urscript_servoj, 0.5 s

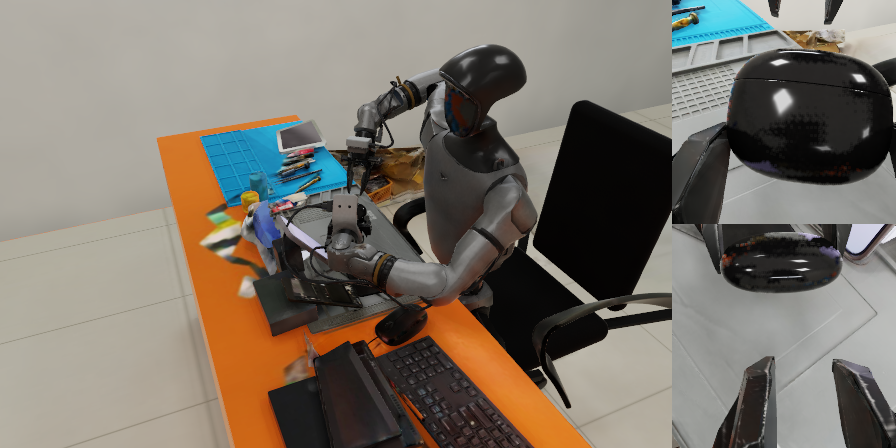R joints 77 -71 -65 -42 58 17 48, 155 -201 102, 41 53 -75, 80 -60 1, 23. L joints -60 20 -61 18 -47 6 -63, 190 -134 74, -49 -85 -18, -87 48 7, 58. Camera 552 701 723, -29 -75 -59, -93 36 0
servoj([1.3414, -1.2402, -1.1407, -0.7269, 1.0152, 0.2911, 0.8335]) # right
rq_move(184) # right
servoj([-1.0479, 0.3423, -1.0734, 0.3187, -0.8240, 0.1091, -1.1039]) # left
rq_move(73) # left

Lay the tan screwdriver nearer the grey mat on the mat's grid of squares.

servoj([1.1276, -1.3119, -0.7925, -0.1192, 0.9397, 0.0058, 1.0228]) # right
rq_move(178) # right
servoj([-1.1042, 0.7663, -1.0842, -0.2677, -0.8785, 0.5891, -0.7273]) # left
rq_move(104) # left
